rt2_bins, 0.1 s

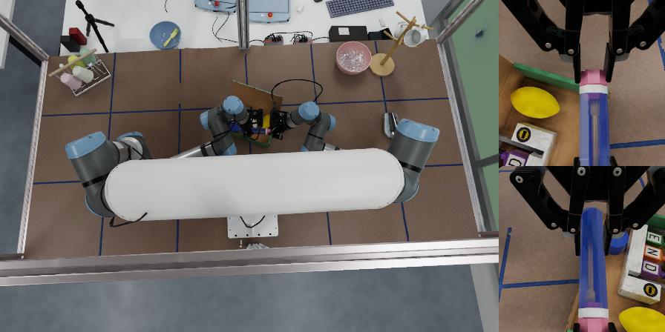R 382 -111 174, 4 49 -87, 100 -10 0, 28. L 391 -13 172, -2 -25 -97, -100 10 0, 30. Camera -148 13 1628, 24 0 -97, -5 -100 -1

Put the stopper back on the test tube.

0 127 130 129 130 128 130 121 128 128 128 128 128 128 255
